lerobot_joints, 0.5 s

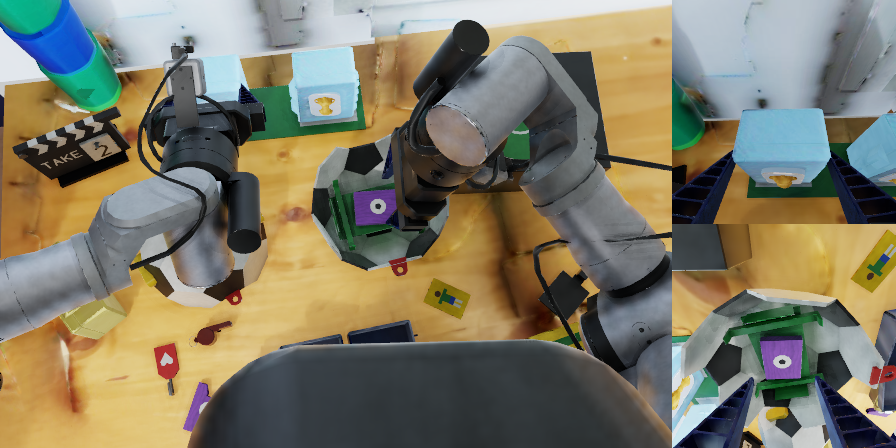R joints -46 -27 26 -92 -52 99 42, 379 -80 116, -1 19 -98, -100 -3 0, 62. L joints -47 43 -65 -98 -8 67 0, 538 164 129, 86 7 -50, 7 -100 -1, 87. Camera 139 2 888, 26 -1 -97, -4 -100 0
{"right_j1.pos": -45.8, "right_j2.pos": -26.9, "right_j3.pos": 26.3, "right_j4.pos": -91.7, "right_j5.pos": -52.3, "right_j6.pos": 98.7, "right_j7.pos": 42.4, "right_grip.pos": 60, "left_j1.pos": -47.3, "left_j2.pos": 43.1, "left_j3.pos": -64.7, "left_j4.pos": -98.0, "left_j5.pos": -8.2, "left_j6.pos": 66.5, "left_j7.pos": -0.1, "left_grip.pos": 85}

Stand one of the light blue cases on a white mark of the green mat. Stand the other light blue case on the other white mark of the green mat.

{"right_j1.pos": -45.9, "right_j2.pos": -26.9, "right_j3.pos": 26.4, "right_j4.pos": -91.7, "right_j5.pos": -52.3, "right_j6.pos": 98.6, "right_j7.pos": 42.4, "right_grip.pos": 60, "left_j1.pos": -46.6, "left_j2.pos": 42.7, "left_j3.pos": -65.1, "left_j4.pos": -96.8, "left_j5.pos": -10.0, "left_j6.pos": 64.7, "left_j7.pos": -1.4, "left_grip.pos": 45}
